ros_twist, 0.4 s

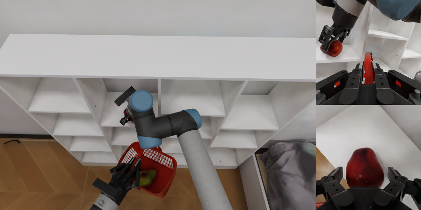R 621 121 164, 35 23 -91, 73 -67 11, 85. L 384 85 202, 87 -48 -12, -45 -87 20, 14. Camera 155 -7 971, 54 1 -84, 2 -100 0

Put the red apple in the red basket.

right_twist: {linear: {x: 0.003, y: 0.004, z: -0.013}, angular: {x: 0.00, y: 0.00, z: 0.00}}
right_gripper: {position: 0.029}
left_twist: {linear: {x: 0.000, y: 0.000, z: 0.000}, angular: {x: 0.00, y: 0.00, z: 0.00}}
left_gripper: {position: 0.000}
